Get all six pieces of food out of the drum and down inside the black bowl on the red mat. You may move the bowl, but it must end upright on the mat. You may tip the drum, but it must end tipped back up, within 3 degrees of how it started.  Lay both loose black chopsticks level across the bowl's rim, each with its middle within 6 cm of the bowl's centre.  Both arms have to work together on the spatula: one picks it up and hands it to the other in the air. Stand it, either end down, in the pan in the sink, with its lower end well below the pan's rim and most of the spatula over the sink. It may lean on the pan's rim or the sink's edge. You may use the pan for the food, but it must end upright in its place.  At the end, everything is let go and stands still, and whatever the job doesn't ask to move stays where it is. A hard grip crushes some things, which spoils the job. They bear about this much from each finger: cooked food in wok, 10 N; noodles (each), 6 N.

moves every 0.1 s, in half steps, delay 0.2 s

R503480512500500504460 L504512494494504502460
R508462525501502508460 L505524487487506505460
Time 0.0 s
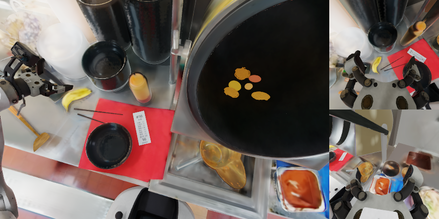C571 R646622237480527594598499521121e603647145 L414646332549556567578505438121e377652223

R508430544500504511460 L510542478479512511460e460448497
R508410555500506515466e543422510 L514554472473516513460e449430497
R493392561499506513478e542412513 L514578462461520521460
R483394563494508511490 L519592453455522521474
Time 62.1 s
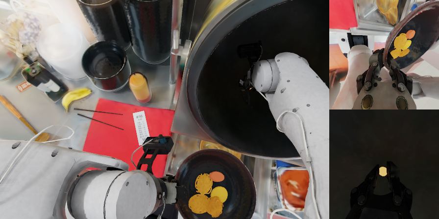C571 R580661329514592537598483506020e571579231 L512635241546588497588453496006e406562255

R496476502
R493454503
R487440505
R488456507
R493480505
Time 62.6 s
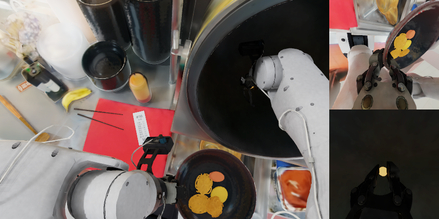C571 R579656328514592536598483505020e570577230 L512635241546588497588453496006e406562255

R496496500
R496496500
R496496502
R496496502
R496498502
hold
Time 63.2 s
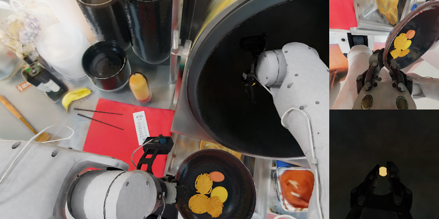C571 R579653329514592536598483505020e570576229 L512635241546588497588453496006e406562255

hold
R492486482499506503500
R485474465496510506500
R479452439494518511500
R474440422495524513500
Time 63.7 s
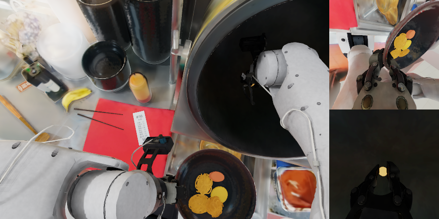C571 R577651327513593535599484503020e570573228 L512635241546588497588453496006e406562255

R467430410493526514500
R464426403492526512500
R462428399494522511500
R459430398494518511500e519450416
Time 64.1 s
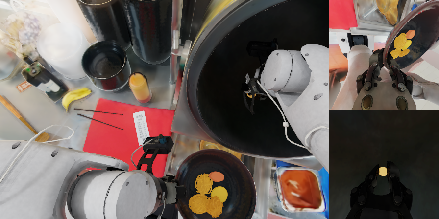C571 R571640310510596527599493486020e572562217 L512635241546588497588453496006e406562255

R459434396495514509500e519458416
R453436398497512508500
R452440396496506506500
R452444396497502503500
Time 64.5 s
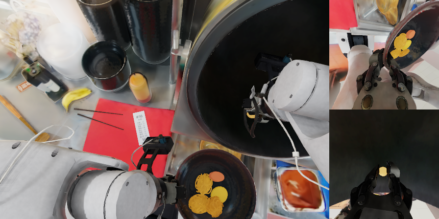C571 R562627289507598521596499473020e574552200 L512635241546588497588453496006e406562255

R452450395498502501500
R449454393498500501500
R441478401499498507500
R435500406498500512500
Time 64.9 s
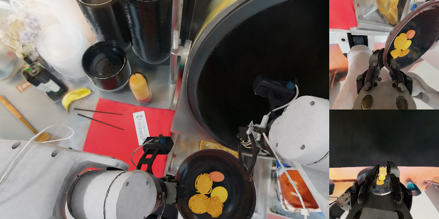C571 R551617267505598518596501471020e574546183 L512635241546588497588453496006e406562255

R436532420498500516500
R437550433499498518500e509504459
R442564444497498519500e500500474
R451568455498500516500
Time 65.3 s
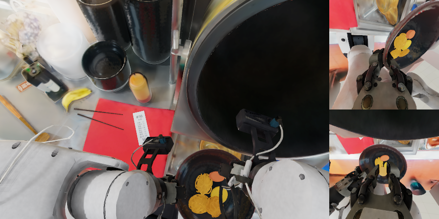C571 R537619250494599516595510471020e576546171 L512635241546588497588453496006e406562255

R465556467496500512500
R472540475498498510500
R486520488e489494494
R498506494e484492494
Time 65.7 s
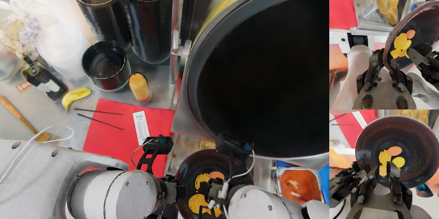C571 R528631242484598515594520471020e578547168 L512635241546588497588453496006e406562255

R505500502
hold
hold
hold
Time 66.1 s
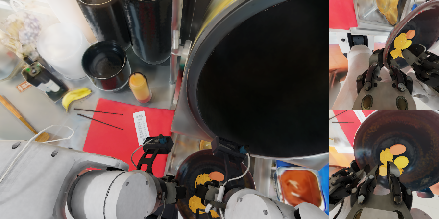C571 R526632240482597515593522472020e576546167 L512635241546588497588453496006e406562255

R501500502500500500515
R500498500500500500515
R504474498500500500538
R508448499500500500530e481494469 Le499482483
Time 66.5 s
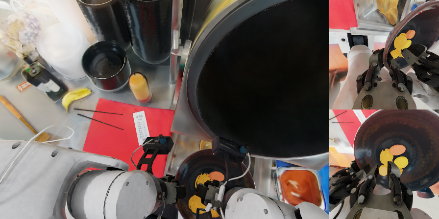C571 R527632241482597515593522472028e576546167 L512635241546588497588453496006e406562255

R533424495502500499519e490502450 Le500478478
R556416489 L500500504
R548432491 L480510510499506498495
R536452493 L463520520499510498495
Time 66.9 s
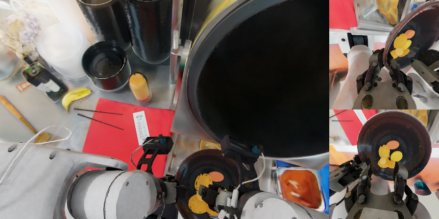C571 R531622239483598513594520472061e575546161 L512635241546589498588454496006e405561253

R518476497 L433538530498514501495e428544493
R504490500 L412550539498522501495e411558485
Re485496491 L403564547496524502495
Re484494492 L404572551494526502495
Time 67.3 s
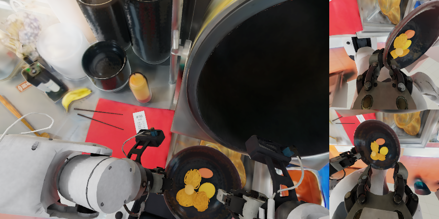C571 R537614238483597514594521472062e577548156 L503640247547588494587453486006e395568254

L412582550494530502495
L417590554497532503495
L427600552498534505495
L435606551496536506495
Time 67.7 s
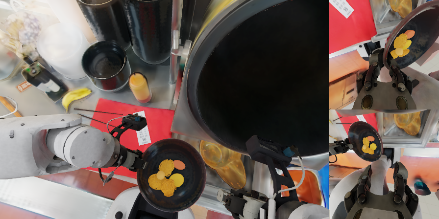C571 R537613238483597514594521472062e575548155 L485655258544588485582453467006e381582252

L443612550497538508495
L447616550499538509495e539532547
L451618549499540509495e545542551
L454618550497540508495
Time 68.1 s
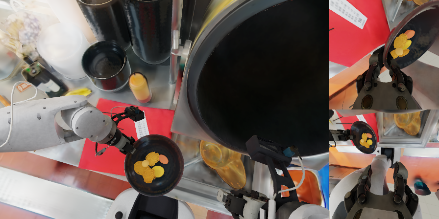C571 R537613237483597514594521472062e575548155 L475676270538589475571455445006e384588256

L462608538499530507495
L469600524499518509495
L479582507499510507495
L484570498498506505495e517542515
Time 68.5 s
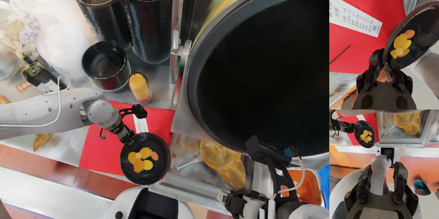C571 R537613237483597514594521472062e575548155 L469698280530590468557457430006e393596266

L487548495497504503495e507534506
L489530494
Re490498496 L490512498
Re490498496 L490502498500506504495
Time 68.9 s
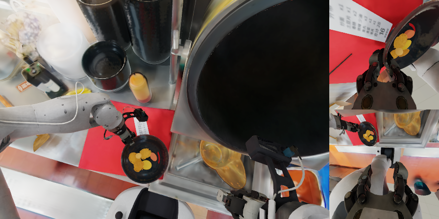C571 R537613237483597514594521472062e575548155 L468711280528590467557457430006e397604269

L490498498500506504495
L488498498
L488498498
L488498498
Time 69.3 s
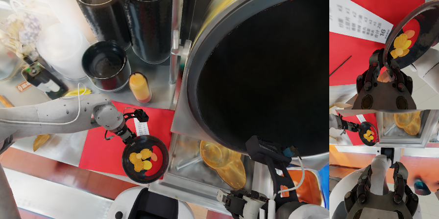C571 R537613237483597514594521472062e574547154 L468712280528590467557457430006e398605269

L491498499
L494498500
hold
hold
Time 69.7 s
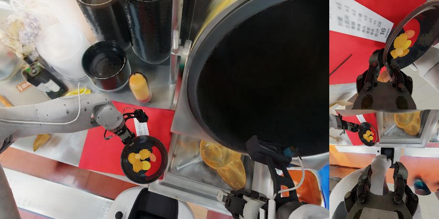C571 R537613237483597514594521472062e574547154 L467712280526590466556457429006e398604269

hold
L500500500500500500525
L500500500500500500525
L499496503500500500518
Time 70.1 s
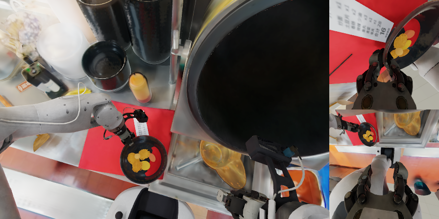C571 R537613237483597514594521472062e574547154 L466712280526591466556458429008e398604269

L497492503
L495478509
L490466513
L488450518
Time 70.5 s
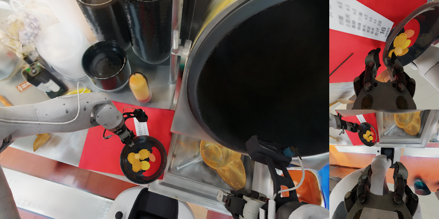C571 R537613237483597514594521472062e574547154 L466711280525591466556458429029e397603269

L486440523
L485462521505504496500
L484488518508510494500e478502488
L470500517512520493500
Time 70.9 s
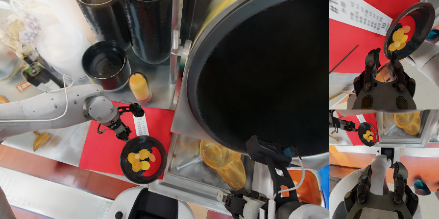C571 R537613237483597514594521472062e574547154 L463702284525591466555458428029e394600266

L462500523514526492500
L447502533520532490500
L437502541522538486500
L430502545524540485500
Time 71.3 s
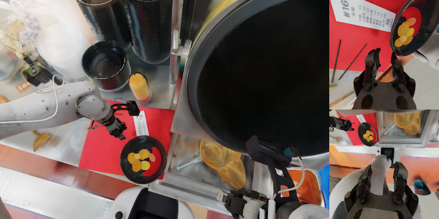C571 R537613237483597514594521472062e574547154 L456701288525592471539463416029e389600263

L429500547527542487500e455520465
L427500548527542487500e456526462
L431502546525542483500
L433504541524540485500
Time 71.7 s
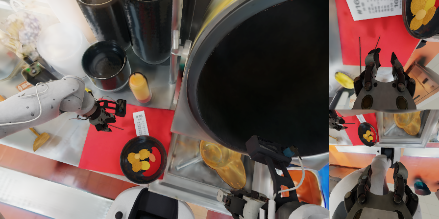C571 R537613237483597514594521472062e574547154 L442701297526594480504478402029e382601258

L436504538522536486500
L447522529516530491500
L455544523513524495500
L479552507506510498500e518506518
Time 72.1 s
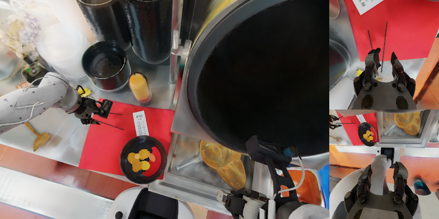C571 R537613237483597514594521472062e574547154 L429702307532594489472498404029e379602255

L495546498e525498524
L499524498
L497508499
hold
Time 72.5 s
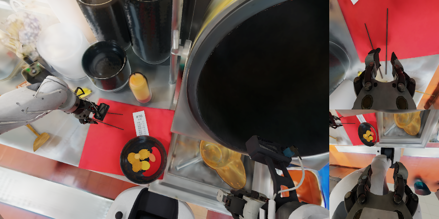C571 R537613237483597514594521472062e574547154 L426710308532594490467501405029e381602257

hold
L501508497
L502512495499498498500
L501514493
L501512493497498499500e513492510
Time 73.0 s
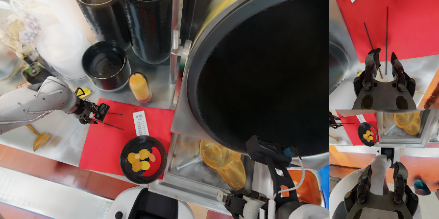C571 R537613237483597514594521472062e574547154 L426712308532594490468501405029e382602258

L500512496e516490513
L498512501
L501512502
L501514497
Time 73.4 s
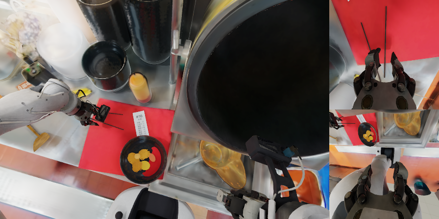C571 R537613237483597514594521472062e574547154 L426714307533594489469500405029e383602259

L501516497
L501514497e516494513
L502514499e519492514
L498514501
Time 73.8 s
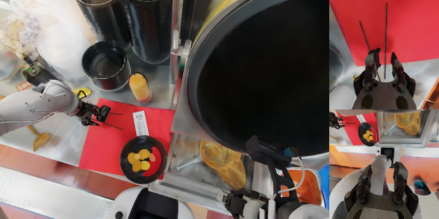C571 R537613237483597514594521472062e574547154 L426717307533594489469500405029e385603261

L498510501
L498510496
L502512499
L502512499e515498509
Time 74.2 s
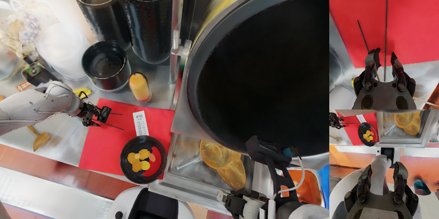C571 R537613237483597514594521472062e574547154 L426719307533594489469500405029e387602263

L502510499e515496511
L497510499
L500500500
L500500500
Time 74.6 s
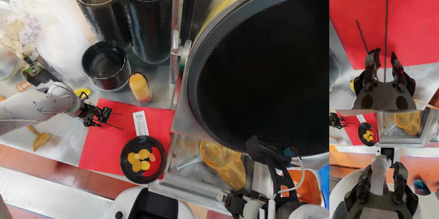C571 R537613237483597514594521472062e574547154 L426721307533594489469500405029e389602264

hold
hold
L499502498499500498471
L499502498499500498471
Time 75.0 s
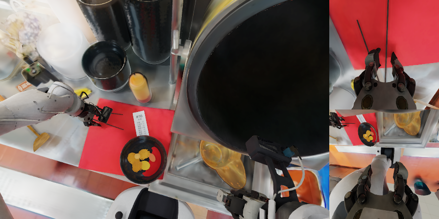C571 R537613237483597514594521472062e574547154 L426721307533594489469500405029e390602264

L499502498500500500483
L500502500500500500495
L500502500500500500495
L500500500500500500495
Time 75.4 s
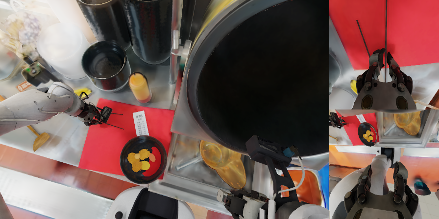C571 R537613237483597514594521472062e574547154 L426721307534594489469500405005e390602264

L500486500e505482502
L500472500e501472497
L503444503
L503426503
L502450506
L502482506
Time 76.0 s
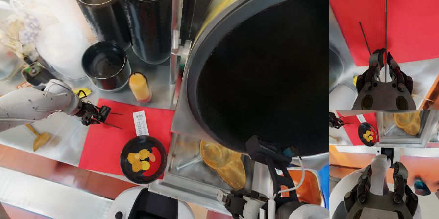C571 R537613237483597514594521472062e574547154 L426714306533594488468499405005e389598263

hold
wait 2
L500474500
L502450499
L530434483502492499495
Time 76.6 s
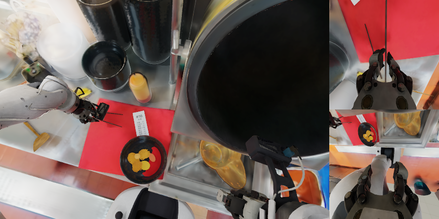C571 R537613237483597514594521472062e574547154 L426709307533594489469500405005e387594261

L557432461502482499495
L590456434501476497495e482456468
L604482422501472497495e495468483
L604494407498472501495
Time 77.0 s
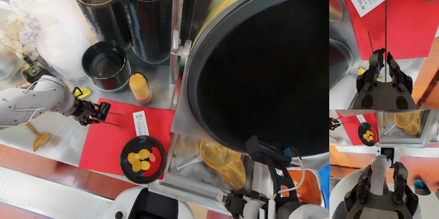C571 R537613237482597514594521472062e574547154 L433698302534594493478500402005e382588255

L607494410497472499495
L607496408497474499495
L607498408498474501495e522514527
L607498403496474502495e533524538
